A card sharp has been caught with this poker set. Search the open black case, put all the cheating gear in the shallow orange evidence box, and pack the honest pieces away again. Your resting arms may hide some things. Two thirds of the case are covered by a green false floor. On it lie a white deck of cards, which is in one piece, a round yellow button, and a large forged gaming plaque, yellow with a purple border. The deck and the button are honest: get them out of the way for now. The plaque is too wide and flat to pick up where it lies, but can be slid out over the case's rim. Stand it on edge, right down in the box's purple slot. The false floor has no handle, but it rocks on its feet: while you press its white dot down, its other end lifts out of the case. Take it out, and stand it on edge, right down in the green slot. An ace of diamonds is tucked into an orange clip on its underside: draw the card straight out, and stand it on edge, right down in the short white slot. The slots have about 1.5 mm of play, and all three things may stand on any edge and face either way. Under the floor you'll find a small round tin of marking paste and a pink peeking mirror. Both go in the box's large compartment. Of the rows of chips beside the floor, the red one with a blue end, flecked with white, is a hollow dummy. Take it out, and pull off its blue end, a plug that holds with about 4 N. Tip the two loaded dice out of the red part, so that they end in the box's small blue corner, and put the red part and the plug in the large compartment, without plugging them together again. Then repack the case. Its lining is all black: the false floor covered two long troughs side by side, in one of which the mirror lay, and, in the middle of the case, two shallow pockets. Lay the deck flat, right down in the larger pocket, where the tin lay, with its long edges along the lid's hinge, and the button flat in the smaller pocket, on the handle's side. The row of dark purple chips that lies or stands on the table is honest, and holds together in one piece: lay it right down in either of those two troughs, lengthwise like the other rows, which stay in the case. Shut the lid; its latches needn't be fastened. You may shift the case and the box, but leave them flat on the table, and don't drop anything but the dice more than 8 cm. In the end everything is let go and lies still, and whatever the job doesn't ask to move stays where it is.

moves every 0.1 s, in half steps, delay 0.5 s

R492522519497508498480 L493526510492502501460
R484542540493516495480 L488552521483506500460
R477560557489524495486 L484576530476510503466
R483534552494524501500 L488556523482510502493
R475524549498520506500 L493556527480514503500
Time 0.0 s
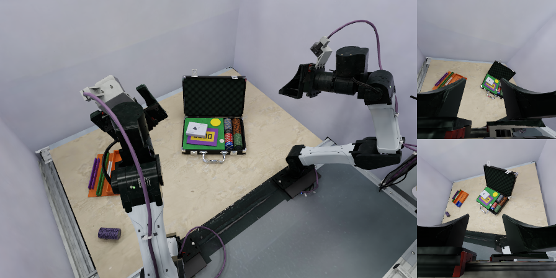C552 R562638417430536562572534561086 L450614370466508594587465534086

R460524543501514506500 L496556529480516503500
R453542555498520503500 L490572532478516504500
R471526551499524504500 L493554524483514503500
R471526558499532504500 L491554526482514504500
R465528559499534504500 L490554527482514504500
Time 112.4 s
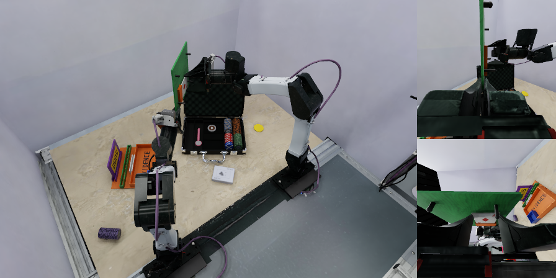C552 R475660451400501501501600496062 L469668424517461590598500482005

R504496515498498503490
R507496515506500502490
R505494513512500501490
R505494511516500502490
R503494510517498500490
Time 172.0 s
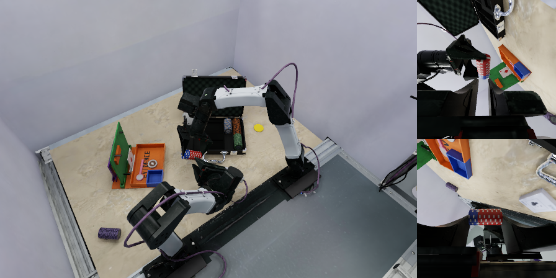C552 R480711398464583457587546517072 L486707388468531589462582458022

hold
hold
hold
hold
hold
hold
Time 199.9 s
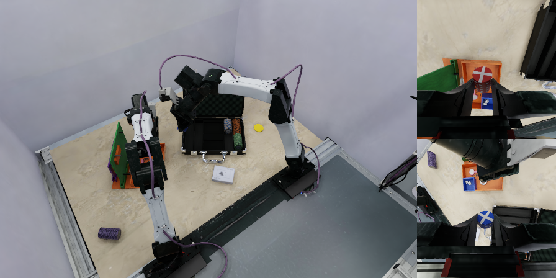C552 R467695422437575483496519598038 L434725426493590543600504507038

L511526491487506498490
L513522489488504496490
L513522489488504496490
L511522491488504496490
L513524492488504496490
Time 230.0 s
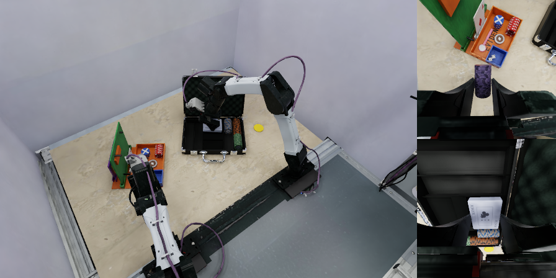C552 R501734460466594503500497600072 L439717366464564568588500547039

R515522486493502493490
R516520487493502493490
R516520487492502494490
R516520487492502494490
R515518486492502494490
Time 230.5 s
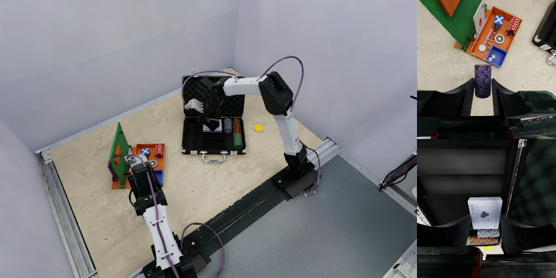C552 R501734460469595505500495600072 L439717366464564568588500547039

R515518486492502494490
R515518486492502494490
R515518486492502494490
R513518485492502494490
R515518486492502494490
R515518486492502494490
R515518486492502494490
R515502486495502497490
R515488486497502500490
R515488489496504502490
R516486492497504505490
R513484492495504507490
R510484490494504508490
R509484491494504508490
R510484490493504507490
R510484490493504507490
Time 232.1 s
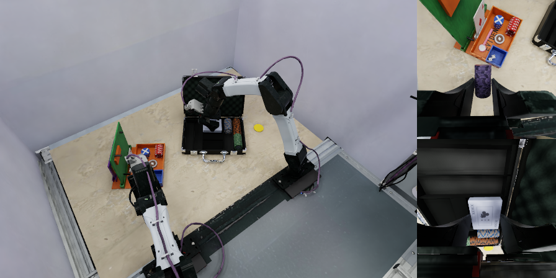C552 R501735460468595505500494600072 L439717366464564568588500547039

R510484490493504507490
R510484490493504507490
R509484491494502505490
R506486492
R500482500
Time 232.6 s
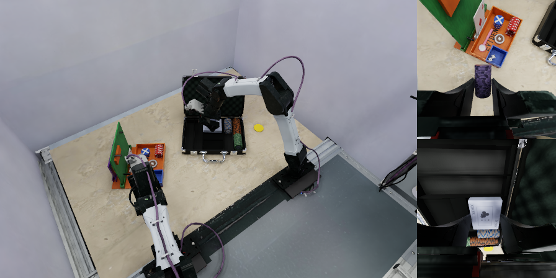C552 R501735460468594506500494600072 L439717366464564568588500547039

R494478508505500503490
R494478508505500503490
R494478508505500503490
R494478508505500503490
R494478508505498503490
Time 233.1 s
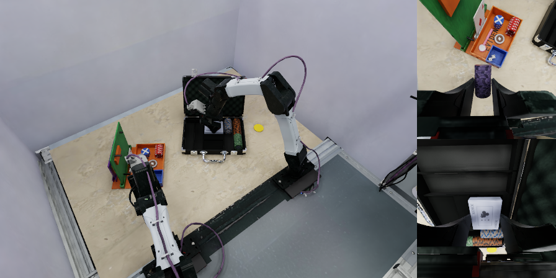C552 R503736458466594501502500600072 L439717366464564568588500547039

R494484508506498502490
R491490509
R485496514507498505490
R484498516507498505490
R486500512507498505490
R489504512505498503490
R491506509
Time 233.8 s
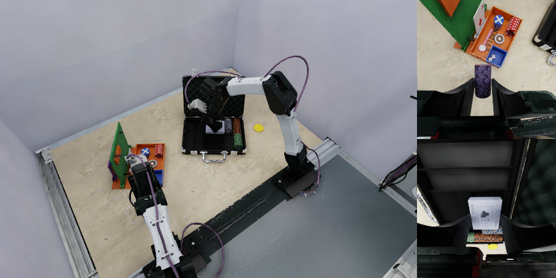C552 R504733457467594500502501600072 L439717366464564568588500547039

R494506505
R497506505
R499506502
R500508500
R501508498
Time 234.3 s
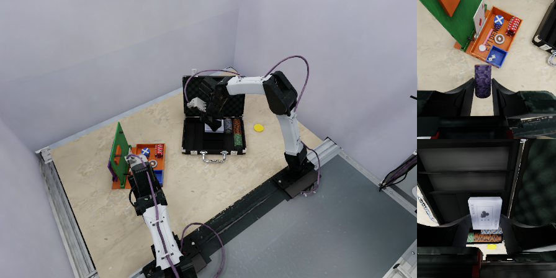C552 R503732458465594502502499600072 L439717366464564568588500547039

R501508498
R501508498
R502506497
R502506497
R502506497
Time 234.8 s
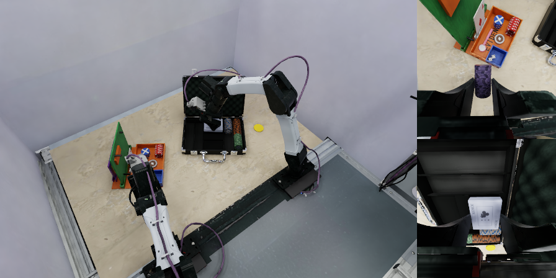C552 R502732459464593503502497600072 L439717366464564568588500547039

R502506497
R502512497
R503518495498500496490
R503520495496500495490
R505520493496500495490
R505520496496500495490
R505516496
R505514496498500496490
R505514496498500496490
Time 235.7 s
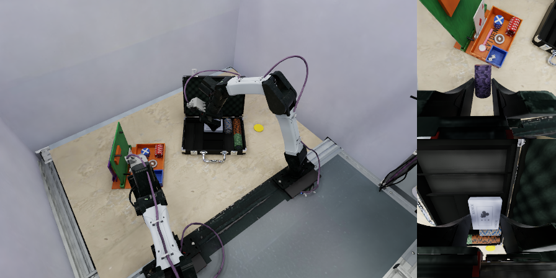C552 R502733459465594502501498600072 L439717366464564568588500547039

R505512496
R505510496
R505506496
R505506496
R505506496
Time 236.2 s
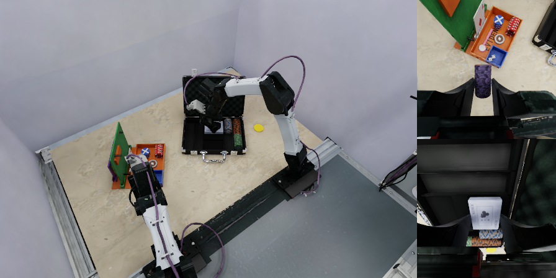C552 R503736458467594501501499600072 L439717366464564568588500547039

R505506496
R505506496
R505506496
R505506496
R505506496
R505506496
R505506496
R505506496
R505506496497502498514 L517500524500506500490
R505506496497502498512 L533498550500510500490
R505504496497502498510 L545496571500514500490
R505504486494500498500 L542482586504510501490
R503502485493500500500 L533472592509506501490
R503502485493500500500 L532462594513504502490
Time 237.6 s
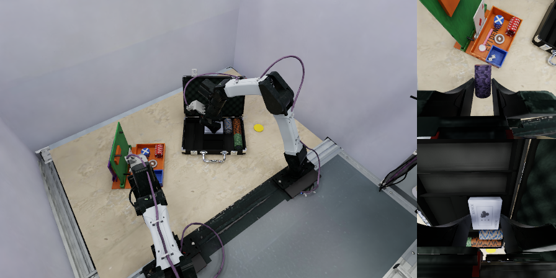C552 R503737459468595501501499600072 L439718367464564568589501546039

R503486485496500502500 L532462596514504500490
R503470485498500506500 L536468594512504501490
R503454485501500508500 L535472592510506500490
R516436484504506512500 L538474591510506500490
R526416484507510517500 L540474592510506500490
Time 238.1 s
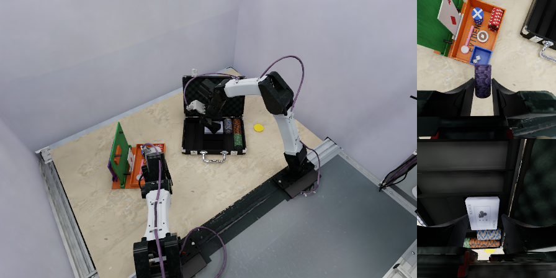C552 R503737460468595503502497600082 L451721379475569568594502533039

R532402483508516520500 L540474592510506500490
R541406487509524521500 L543474592510508500490
R541414497513532524500 L541474591508508499490
R552430503513536524500 L541476588508508499490
R555440512514542522500 L544476590508510499490
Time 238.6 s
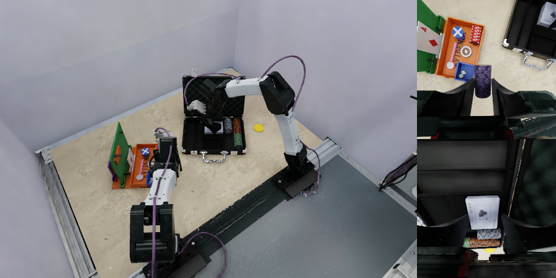C552 R505736458468595504503496600082 L460720395482569570597501525039

R551442522517542524500 L548478588507512497490
R549444525520542524500 L549480586505512496490
R549448528520542524500 L551480588504514498490
R550452530521544525500 L551482583502514497490
R548456532520542524500 L551486576501516498490
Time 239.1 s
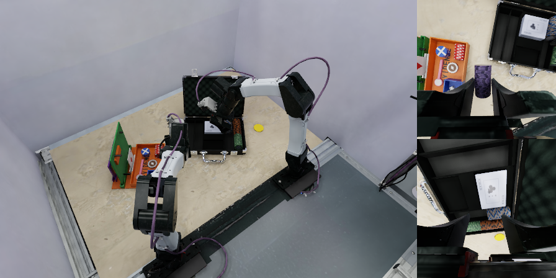C552 R518727452465593509517497598082 L469718411488569572599500516039

R556464535523546523500 L549496572497516500490
R561470541524548525500 L551504570494518501490
R547472541523542523500 L539506552494514501490
R548476549523542523500 L527522534490512500490
R549480559524544525500 L517536517486508502490
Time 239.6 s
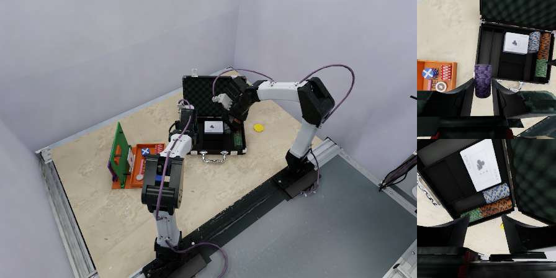C552 R531725451463591520540496592082 L479716428495567574600498509039

R541482553524538522500 L511530513489506502490
R544486556527538521500 L507534507490504503490
R533484560528536523500 L504530498490504503490
R536486563528536523500 L503524500492504501490
R521478557526528519500 L504514501494504501490
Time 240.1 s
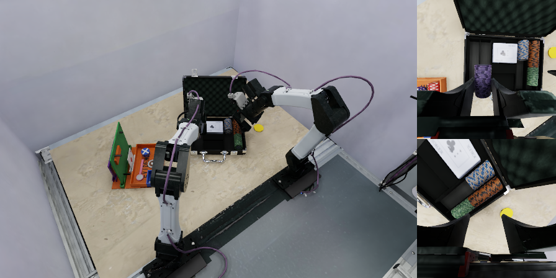C552 R544727453465588532561496579082 L486720439501569572600498501039

R512474555527522517500 L503508502
R508472555527520517500 L503500502
R513476554526520516500 L500498503
R514476549524520515500 L502498504499502502490
R510472549525516513500 L500500503
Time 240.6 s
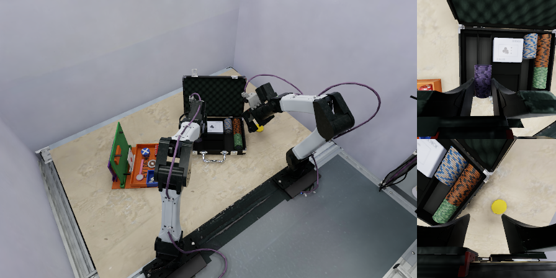C552 R555732457469585542577497564082 L486727439501574568600499501039

R506472546523514512500 L500500503
R506472546523514512500 L500500503
R508472545523514512500 L500498503
R507474542522514511500
R504472540520512510500
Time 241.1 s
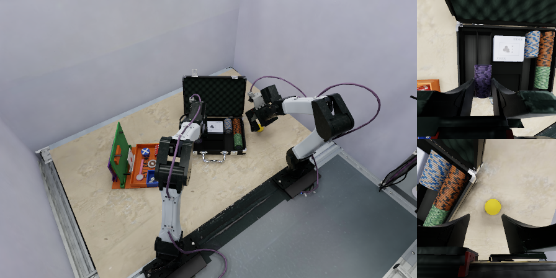C552 R559734459470583547582498557082 L486728439501574567600499500039

R499468539520508510500 L502498504
R498468538519508508500 L500498503
R497468535519506508500 L502498504
R497470532517506507500 L502496504
R497470532517506507500 L502494504
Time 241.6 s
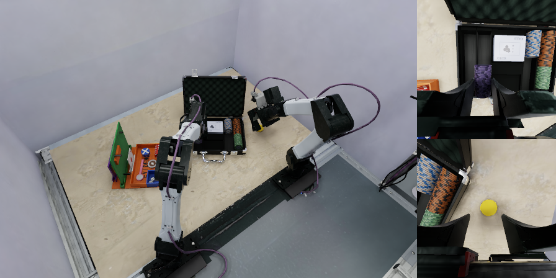C552 R561736461471581550585498552082 L486729439501574567600499500039

R496472529517504507500 L500496500
R497474522514504505500
R497480515510502503500
R500490507
hold
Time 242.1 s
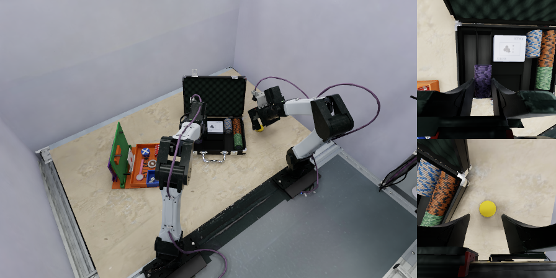C552 R561735463471580553586498551082 L486729440501574567600499499039

hold
hold
R501520498492500497485 L502512501494500501490
R501536498486502495486 L502522504494502501490
R501538498485502494489 L504522505494502501490
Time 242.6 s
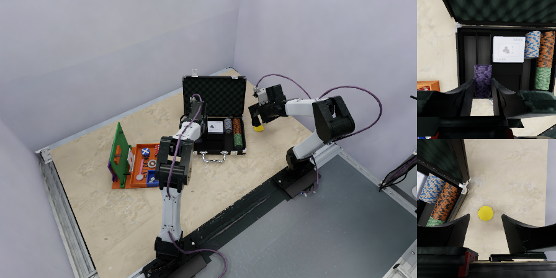C552 R561731466469575558587497549082 L487729440501574567600499499039

R500538500485500494500 L502526504
R497526505488500496500 L502520504494500501490
R494518508492500497500 L503514507
R495516511492500497500 L503514507
R495514511492500497500 L502516504
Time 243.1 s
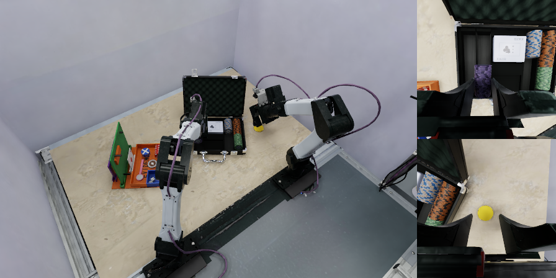C552 R561735465472579555587498549068 L487730440501575566600500499039

R492512511494498498500 L500516503497500500490
R493510510494498498500 L502520504
R494510508 L502522504497500500490
R494506508496498499500 L502518504
R494502508 L503510507
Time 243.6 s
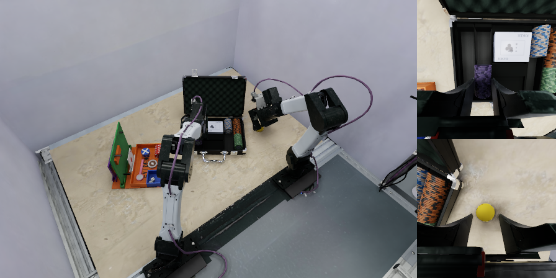C552 R562741464474583549587498548068 L487734440501577564600500499039

R495502507 L503502507
R495502504 L503500507
R495502504 L503500507
R495502504 L503500507
R496502502 L503500507
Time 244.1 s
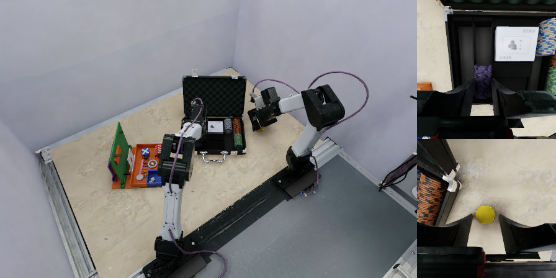C552 R561742465475584547587499548068 L487737439500579562600501499039

L503500507
R499502494 L501500506
R499502494 L499500504
R501502496
R501502496
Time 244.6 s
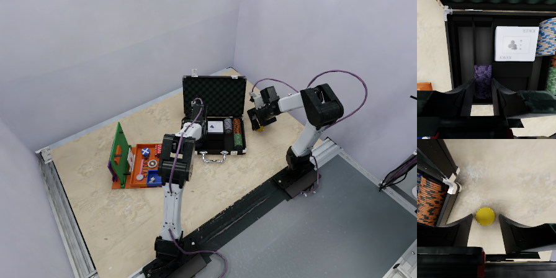C552 R561742466475584547587499548068 L487737440500579562600501499039

R501502496
R501502496
R501502496498500499468 L498502499498500499514
R501502496498500499468 L500502500498500499512
R500502497500500500477 L498502499498500499510
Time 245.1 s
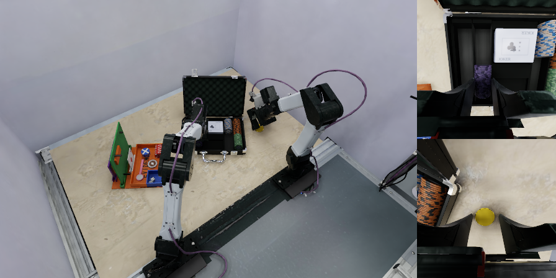C552 R561742466475585547587499548068 L487737440501578562600500499039

R501502498500500500488 L497506493
R501502498500500500488 L496512488494500501500
R501502498500500500488 L496514488494500501500
L496514488493500503500
L496512488494500501500
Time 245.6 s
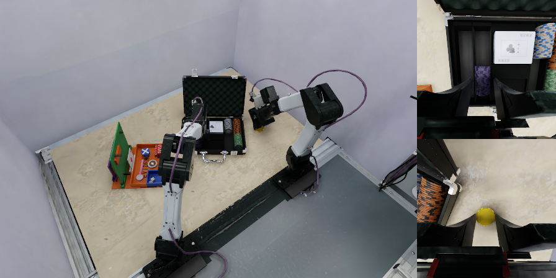C552 R561742466475585547587499549049 L487735442501577564600500499051

R502480497508500503490 L496488488499500502500
R502458497518500506490 L496464488503500500500
R499422494531500512490 L484428474510498500500
R496394495543500516490 L472392463517496497500
R478404489537502514490 L462380443517496497500
R465430480523504512490 L456378441518496498500
R453460469509508509490 L447402433514496500500
R473486473499510504490 L461444445507498500500
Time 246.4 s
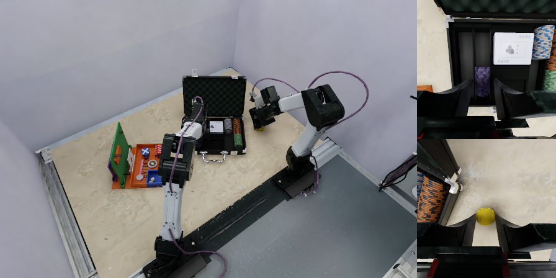C552 R561739465473582550587499549049 L487736441501578563600500499051

R465486473498516503490 L462462439502498501500
R451480475497520505490 L462462436
R430476467495520507490 L454456420502498501500
R443472484497520508490 L461450438
R448478487497524508490 L462444439506496502500
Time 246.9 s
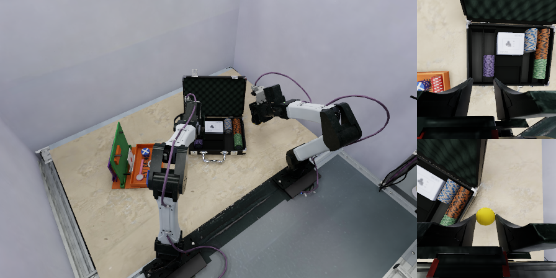C552 R554725461466571562586497551049 L480719430500573569600499501051

R448484483495526507490 L463450434
R433484474495526507490 L456460417
R443482479497522508490 L461468431
R446482483497524508490 L463462432502498501500
R446486483497526508490 L465466428
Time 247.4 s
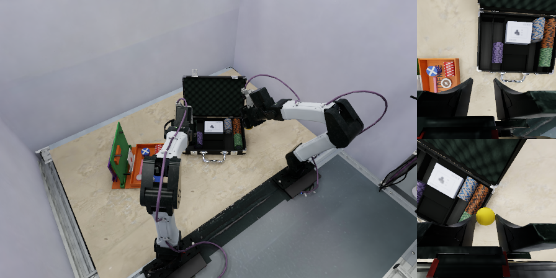C552 R543723454467574559588500548049 L473714420498572569600500503051

R431488476495526507490 L460468415497498500500
R441488480498520506490 L465472428
R445490481498522506490 L471472438
R444492482498524506490 L477480439
R430494475495524507490 L473486431494500501500
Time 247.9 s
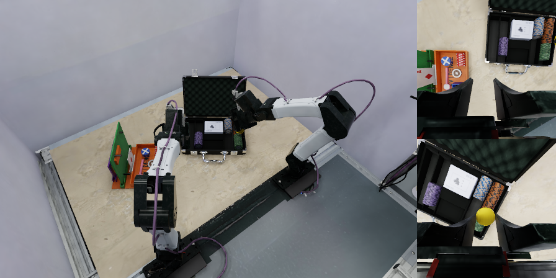C552 R531723448471577557591503542049 L466708409497572569600500505051

R442494478498520506490 L479488443
R445498481497522505490 L485488452
R445502481497522505490 L491492461
R435506478498522503490 L488496462
R451504482499518504490 L490498469
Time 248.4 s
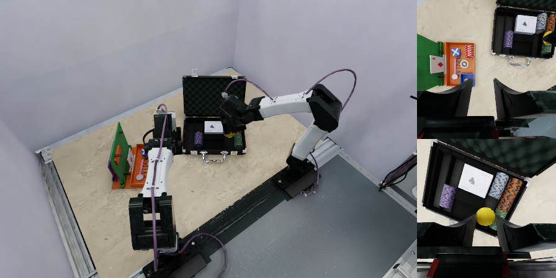C552 R517724441473579554593507537049 L459702398495572569600500508051

R477518494500516497490 L496498475
R495526507501514491490 L501500481
R497532510503512490490 L502502484
R498532513504510488490 L500502486
R498522513504508491490 L502500487
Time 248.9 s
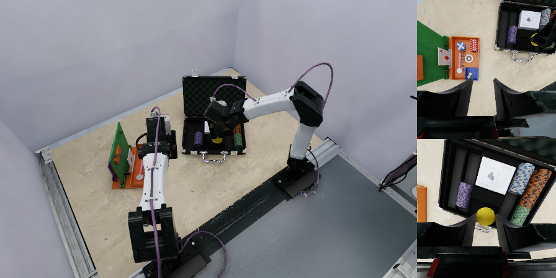C552 R505727434475582551595510531049 L456700393494573568600501508051

R495512514506508495490 L501498488
R495508514508506496490 L499498494
R498508513508506496490
R498508513506506495490
R496508512505506496490
